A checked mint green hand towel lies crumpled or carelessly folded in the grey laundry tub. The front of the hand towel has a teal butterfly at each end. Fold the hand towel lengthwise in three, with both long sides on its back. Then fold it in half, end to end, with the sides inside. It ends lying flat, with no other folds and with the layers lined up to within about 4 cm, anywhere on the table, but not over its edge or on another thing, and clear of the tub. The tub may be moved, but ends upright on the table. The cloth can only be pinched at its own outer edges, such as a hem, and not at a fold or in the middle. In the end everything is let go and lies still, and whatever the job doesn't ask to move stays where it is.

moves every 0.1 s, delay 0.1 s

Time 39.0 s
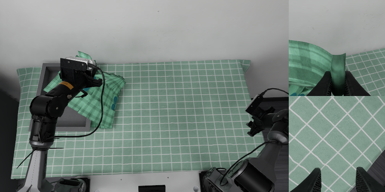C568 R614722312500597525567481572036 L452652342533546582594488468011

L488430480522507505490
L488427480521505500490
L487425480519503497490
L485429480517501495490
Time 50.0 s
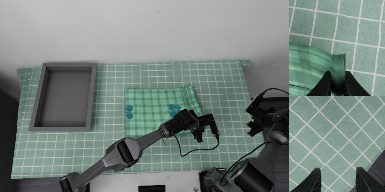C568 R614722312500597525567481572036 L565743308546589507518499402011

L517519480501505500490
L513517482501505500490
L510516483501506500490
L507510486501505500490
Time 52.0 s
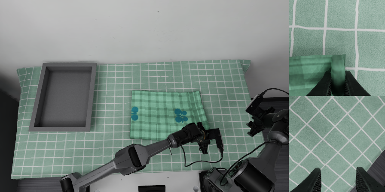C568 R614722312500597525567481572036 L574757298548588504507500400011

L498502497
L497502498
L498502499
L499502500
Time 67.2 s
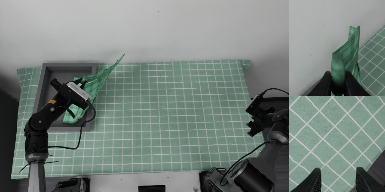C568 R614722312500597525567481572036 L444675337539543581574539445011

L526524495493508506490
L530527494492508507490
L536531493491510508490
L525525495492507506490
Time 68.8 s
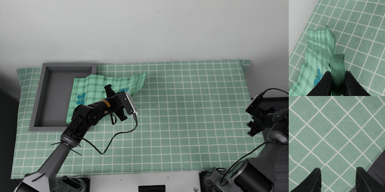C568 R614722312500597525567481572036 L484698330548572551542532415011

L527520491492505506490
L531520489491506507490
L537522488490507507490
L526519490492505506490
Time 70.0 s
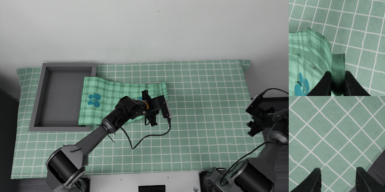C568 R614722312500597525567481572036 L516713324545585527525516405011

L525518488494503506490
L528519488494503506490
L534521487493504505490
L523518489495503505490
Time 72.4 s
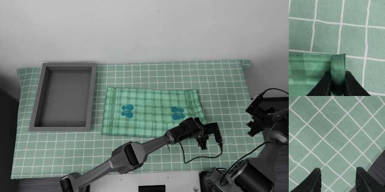C568 R614722312500597525567481572036 L571751302547588505513499401011

L505512489501504501490
L505512489501504501490
L505512489500503501490
L504511489500503500490
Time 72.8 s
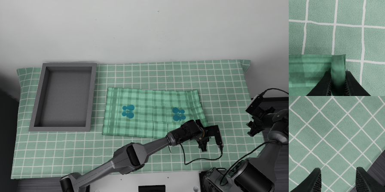C568 R614722312500597525567481572036 L572754300546588505510500401011

L504510489500503500490
L504510489500503501490
L504507489500503501490
L502506490
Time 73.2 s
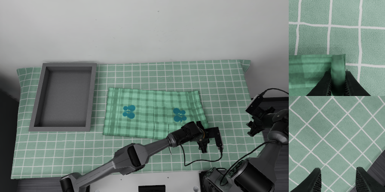C568 R614722312500597525567481572036 L574756299548588504509500400011

L499506491500502502490
L498506492
L499505493
L500503493
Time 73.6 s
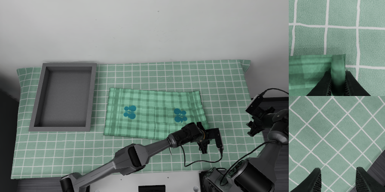C568 R614722312500597525567481572036 L574757299548588504508500400011

L499503493
L499503494
L499503496
L499502498
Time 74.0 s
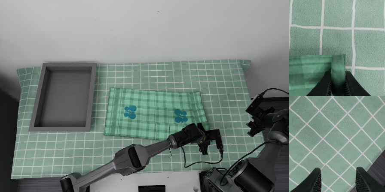C568 R614722312500597525567481572036 L574757297547588504507500400011

L498502500
L498502500
L499502500
L499502500
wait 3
L499501500500500501525
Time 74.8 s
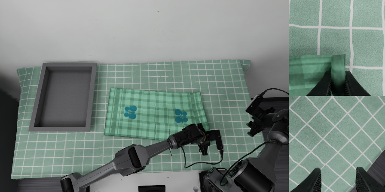C568 R614722312500597525567481572036 L574757297547588503507500400011

L499501500500500501525
L500501501500500500517
L501499502
L501497502
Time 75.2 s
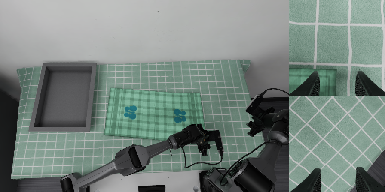C568 R614722312500597525567481572036 L574758296546589502506499400035

L501497502
L501497502
R498501506500499500500 L494492514502500500500
R497502511499497500500 L487487527503500501500
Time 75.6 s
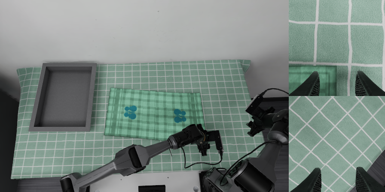C568 R614722312500597525567481572036 L573758296546589502506500400035

R496502515499495499500 L481484536504500502500
R496502513499496500500 L482488533504499502500
R496502513499496500500 L479489532504499503500
R496502515499496499500 L477489532504500504500
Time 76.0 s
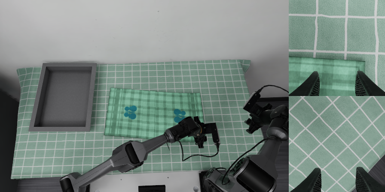C568 R613723316499597524563482576036 L568754307545589507507504400035

R495503517498495499500 L476487533504501504500
R496502513499496499500 L480489526503501504500
R496502514499496500500 L478488528503500504500
R494503515499496500500 L475486532504500504500
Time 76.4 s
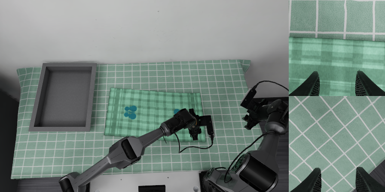C568 R611724320498597522559483579036 L561751316541591509506507400035

R493503518499495499500 L472485533504500504500
R494503513499497499500 L478488525504500503500
R494503514499496499500 L475492526503500504500
R494503516499496499500 L472495529503500505500
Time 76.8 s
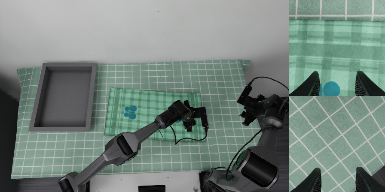C568 R609725325498598521555484582036 L554746325539591513506512401035

R492503519499495499500 L469495532503500506500
R494503514499496499500 L474496524502500505500
R493503514499496499500 L472497525503500505500
R491504516499496499500 L469497527503500504500
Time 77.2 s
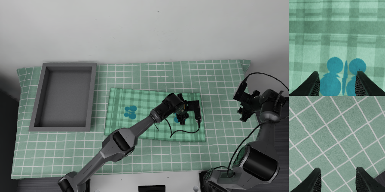C568 R607726329498598519550485585036 L545746333535593516506514401035

R490504518499495499500 L467498529503501505500
R492503514500496500500 L475498523503500503500
R491504515500496500500 L472497525503500503500
R489504516499495499500 L468498526503499504500
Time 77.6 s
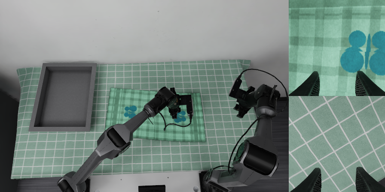C568 R604727334497598518545485588036 L536745340531594517504517401035

R488505519499494499500 L466497528504500505500
R490504515499496499500 L474497523503500504500
R490504514499496499500 L471497523503500504500
R488505515499496499500 L466498523502500504500
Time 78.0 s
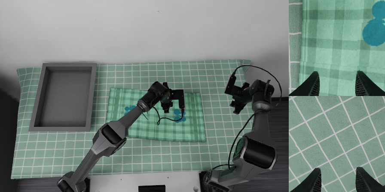C568 R601729339497599516540486591036 L527745348527594520503520402035

R485505517499495499500 L462498524502500505500
R488504513500496499500 L470498519502500504500
R488504513500496499500 L468498519502500504500
R486505515499495499500 L465498519502500505500
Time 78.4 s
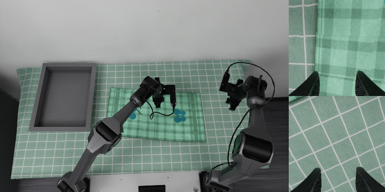C568 R596730343497599515534487593036 L516744353522595521502521402035

R484506518499494498500 L461497521502501505500
R487505514500496499500 L470497517502501504500
R486505513500496499500 L467498517502500504500
R484506514500495499500 L462498516501500505500
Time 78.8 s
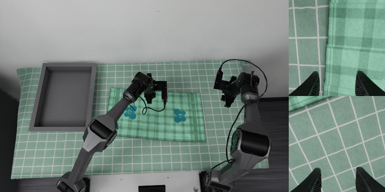C568 R592732347498599514529487595036 L505744359518596522500523403035

R482506517500494498500 L459498517501500506500
R486505514500496499500 L468498514501500505500
R485505514500496499500 L465498512501500505500
R483506515500495499500 L460499511500500505500
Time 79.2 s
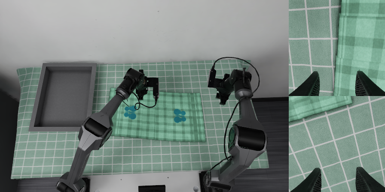C568 R587734351498599513523488597036 L494743363514596524499524403035

R480507516500494498500 L456499511499500506500
R484505512500496499500 L466498510500500505500
R483506512500496499500 L464498509500500505500
R481506513500495498500 L459499507499500506500
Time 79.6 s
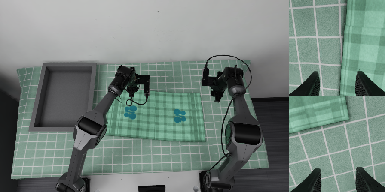C568 R581737355499599512517488598036 L483743366509597524498524403035

R479507514500495498500 L457499506499501506500
R482506511500496499500 L464499505499501505500
R484505509500496499500 L468499504499500505500
R485504508500497499500 L472499503499500504500
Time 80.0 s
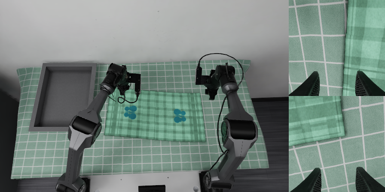C568 R575739358500599511511489599036 L471742368505597523495524403035

R487504508500497499500 L475499501498500504500
R488503507 L477500500498500503500
R490503506500498499500 L479500500498500503500
R491502505 L482500499498500503500
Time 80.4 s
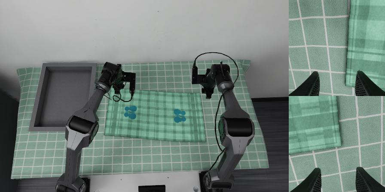C568 R572740360500599511509489599036 L466742369503597523495523403035

R493502504500498499500 L485500499498500502500
R493501503 L486500498
R493501503 L486500497498500502500
R493501503500498500500 L485500497498500503500
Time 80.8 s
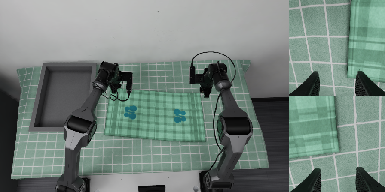C568 R570741361501599511507489599036 L462742369502597523494523403035

R494501502 L489500498
R496501501 L492500498
R497500501 L493500497
R498500501 L494500497
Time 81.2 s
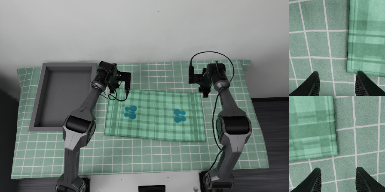C568 R569741362501599511506489599036 L461742369501597523493523403035

R497500501 L494500497
R497500500 L495500498
R498500500 L497500498
hold
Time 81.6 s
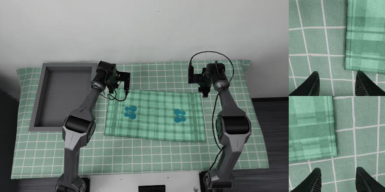C568 R569742362501599511506489599036 L460742369500598522494522403035

hold
hold
hold
R497514499498498500500 L499513500497500500500
R495528498497497500500 L497525500495500500500
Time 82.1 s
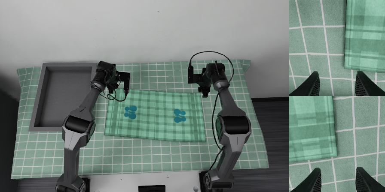C568 R568742362501599511506489599036 L459742369500598521494521403035

R494535498496496500500 L496532500494500501500
R495527499497496500500 L498527501495500500500
R496522500498496500500 L501523501496501499500
R497519501499497501500 L502520502497501499500
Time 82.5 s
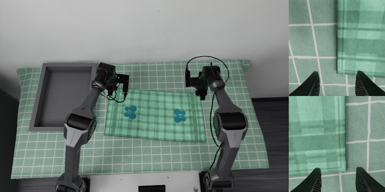C568 R567751360501600505502495600036 L457750368498599515493515401035

R498519501499497501500 L503519503497500499500
R498518500 L503517503497500499500
R498514500 L503513502
R498511501500498500500 L503511501
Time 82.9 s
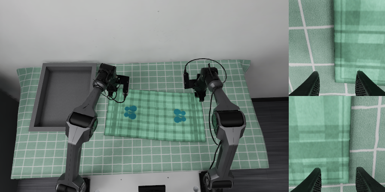C568 R567757360501600503500497600036 L457755368498599512492512401035

R498510502 L503511501
R498511502 L503512502498500498500
R499510503501498501500 L503513503
R499510502 L503514503
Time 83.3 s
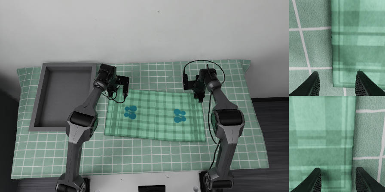C568 R566760360501600502498498600036 L457758368498599511491511401035

R500507501 L504510502
R499505501500499501465 L504506502499499498465
R499505501500500501465 L505504502499499498465
R498506501500500501479 L505503502500499498481
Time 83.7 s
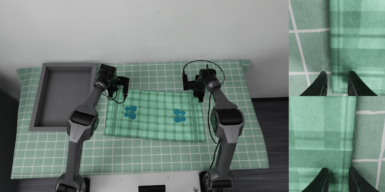C568 R566760360501600502497498600012 L457759369498599510492510401011

R499505500500500501489 L504504500499500499490
R499505500500500501489 L503504500499500499490
R499505500500500500489 L503503500500500499490
R499504500 L502502500
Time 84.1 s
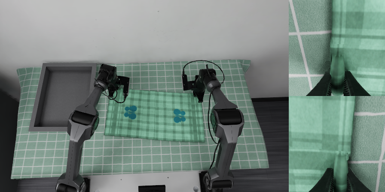C568 R566760360501600502496498600012 L457760369499600510492510401011

R499504500
R500504500
R500503500
R500504500
R499504500
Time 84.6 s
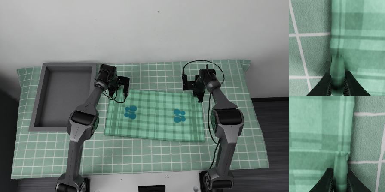C568 R566760360500600502496498600012 L457760369499600509492509401011

R500503500
R500503500
R500503500
R501484501504500500490 L501482501503500499490
R502465501508500500490 L501465500506499499490
R504448502511500500490 L501449500510499499490
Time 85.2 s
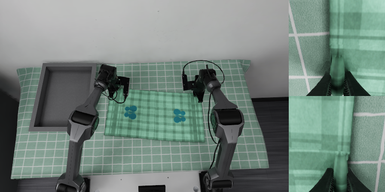C568 R566759360500600504496496600012 L457758368500599511492511401011

R506433504514500500490 L501441501512499499490
R510426506516500500490 L502437501514498499490
R513425505516500500490 L503436500515498500490
R515424504516500499490 L503434500516497500490
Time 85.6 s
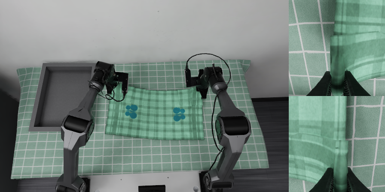C568 R567740363499598521496479598012 L458738368501597524494524403011

R516422504517500499490 L503432500517497500490
R517419504518501499490 L503430499518497499490
R517419504518501500490 L503430499518497499490
R517418504518500500490 L503430499519497500490
